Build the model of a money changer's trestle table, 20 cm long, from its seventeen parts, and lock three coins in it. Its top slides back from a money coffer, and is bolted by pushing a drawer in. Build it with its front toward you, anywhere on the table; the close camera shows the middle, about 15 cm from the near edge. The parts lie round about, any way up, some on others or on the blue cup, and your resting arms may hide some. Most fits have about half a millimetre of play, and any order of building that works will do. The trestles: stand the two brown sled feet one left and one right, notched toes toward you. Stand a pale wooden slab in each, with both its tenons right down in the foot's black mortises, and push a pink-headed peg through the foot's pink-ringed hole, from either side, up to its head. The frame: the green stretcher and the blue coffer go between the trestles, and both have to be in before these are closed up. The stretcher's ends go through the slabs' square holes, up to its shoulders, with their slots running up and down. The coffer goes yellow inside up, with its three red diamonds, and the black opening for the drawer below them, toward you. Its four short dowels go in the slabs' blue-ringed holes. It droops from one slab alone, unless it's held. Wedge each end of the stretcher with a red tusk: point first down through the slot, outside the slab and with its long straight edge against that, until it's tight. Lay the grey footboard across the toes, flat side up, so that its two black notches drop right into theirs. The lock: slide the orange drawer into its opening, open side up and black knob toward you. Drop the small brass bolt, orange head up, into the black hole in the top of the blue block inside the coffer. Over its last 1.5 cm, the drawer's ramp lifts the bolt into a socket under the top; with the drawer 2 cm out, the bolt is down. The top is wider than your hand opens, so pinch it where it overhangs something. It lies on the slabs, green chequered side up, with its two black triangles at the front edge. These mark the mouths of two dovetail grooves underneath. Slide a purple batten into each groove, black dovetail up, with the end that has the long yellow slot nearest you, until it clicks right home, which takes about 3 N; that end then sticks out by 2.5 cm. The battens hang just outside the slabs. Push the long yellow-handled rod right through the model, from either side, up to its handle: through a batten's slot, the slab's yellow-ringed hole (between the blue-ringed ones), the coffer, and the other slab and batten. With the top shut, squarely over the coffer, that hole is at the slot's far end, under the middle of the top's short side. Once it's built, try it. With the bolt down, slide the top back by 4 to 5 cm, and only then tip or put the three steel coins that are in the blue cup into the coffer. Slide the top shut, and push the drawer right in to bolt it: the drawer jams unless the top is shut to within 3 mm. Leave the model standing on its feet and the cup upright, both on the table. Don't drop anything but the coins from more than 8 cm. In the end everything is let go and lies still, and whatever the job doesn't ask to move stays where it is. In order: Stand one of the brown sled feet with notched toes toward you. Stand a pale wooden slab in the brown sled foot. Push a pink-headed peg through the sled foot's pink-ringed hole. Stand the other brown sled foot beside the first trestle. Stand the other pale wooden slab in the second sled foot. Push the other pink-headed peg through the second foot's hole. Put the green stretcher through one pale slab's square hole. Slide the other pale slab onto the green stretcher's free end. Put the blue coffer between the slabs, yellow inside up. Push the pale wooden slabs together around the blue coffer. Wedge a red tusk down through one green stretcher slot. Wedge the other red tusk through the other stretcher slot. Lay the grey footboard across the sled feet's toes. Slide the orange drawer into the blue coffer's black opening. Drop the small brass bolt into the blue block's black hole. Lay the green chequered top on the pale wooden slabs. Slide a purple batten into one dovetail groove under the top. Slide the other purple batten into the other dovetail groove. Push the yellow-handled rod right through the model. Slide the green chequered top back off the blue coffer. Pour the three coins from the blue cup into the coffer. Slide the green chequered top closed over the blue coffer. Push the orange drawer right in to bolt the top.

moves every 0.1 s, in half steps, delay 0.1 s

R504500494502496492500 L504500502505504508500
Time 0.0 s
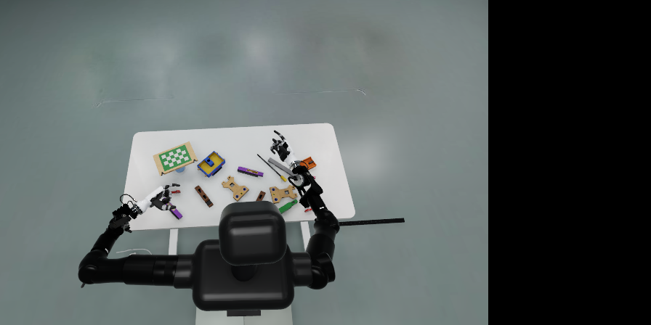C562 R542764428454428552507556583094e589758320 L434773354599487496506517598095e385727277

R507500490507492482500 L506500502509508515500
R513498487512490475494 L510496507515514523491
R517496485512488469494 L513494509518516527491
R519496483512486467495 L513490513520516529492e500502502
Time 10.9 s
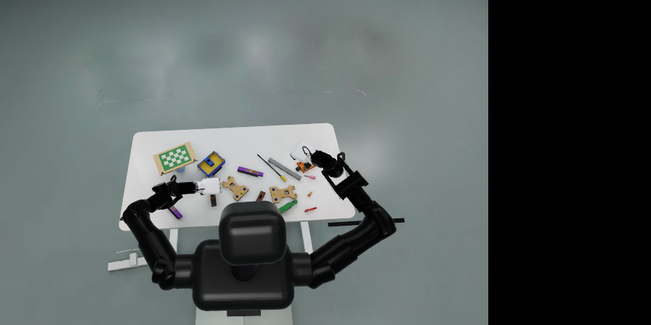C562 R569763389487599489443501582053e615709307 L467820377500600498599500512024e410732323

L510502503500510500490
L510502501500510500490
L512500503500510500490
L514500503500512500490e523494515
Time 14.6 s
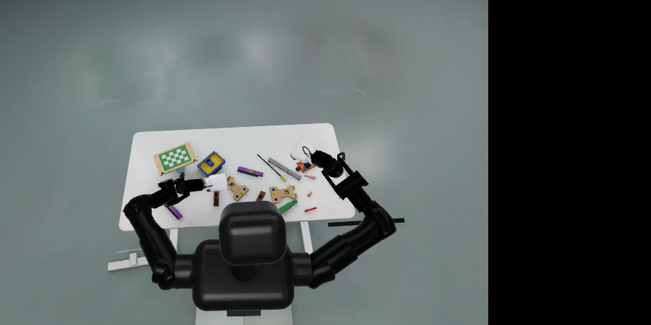C562 R569763389487599489443501582053e615709307 L477813379500600500597500526047e413726327

L546494507500468500509
L548498507500466498507
L548508505498466498507
L546516503498468498505
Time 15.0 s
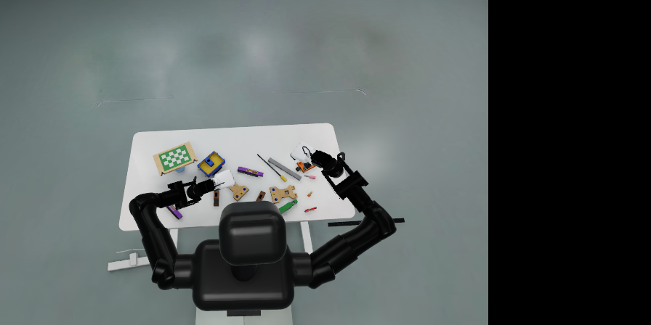C562 R569763389487599489443501582053e615709307 L485812382500600500587500550054e418728329

L532514498498482498500
L526514496498486498500
L522514503498482500500
L524514501498484500500
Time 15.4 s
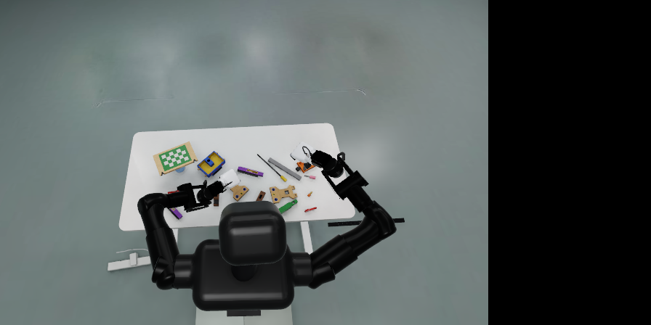C562 R569763389487599489443501582053e615709307 L490815383500600500579500562054e423732331

L522512499498486498500
L514510499498492498500
L510508499500494500500
L508506502500492500500
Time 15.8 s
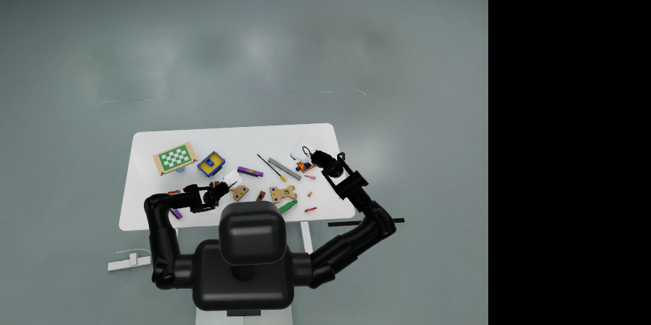C562 R569763389487599489443501582053e615709307 L493817383500600500574500567055e427735332

L512508501498490498500
L512508503498490498500
L512510501500492500500
L506506500
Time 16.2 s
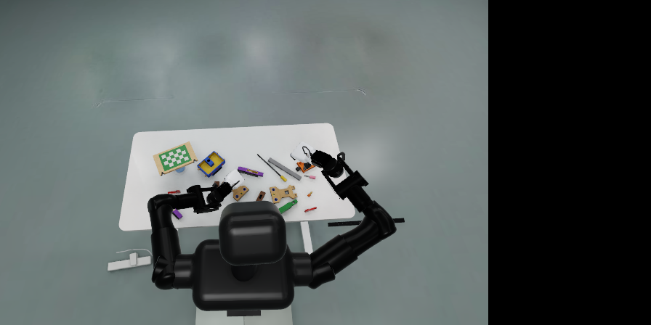C562 R569763389487599489443501582053e615709307 L495818384500600500570500572055e429737332

L504504498
Le496510496
Le496510496
L498504498
